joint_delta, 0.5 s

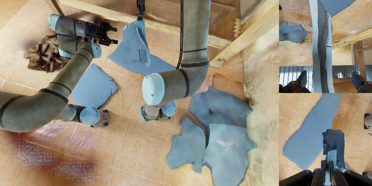R joints 97 -85 46 -52 -90 -82, 431 -91 574, 0 0 -100, -100 1 0, 9. L joints 74 -96 114 -148 -158 48, 422 38 466, 0 -95 -30, 100 -1 1, 88. Camera -113 -10 980, 30 -8 -95, -11 -99 5

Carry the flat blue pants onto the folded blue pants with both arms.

R500500500500500500491 L466522520405523439500
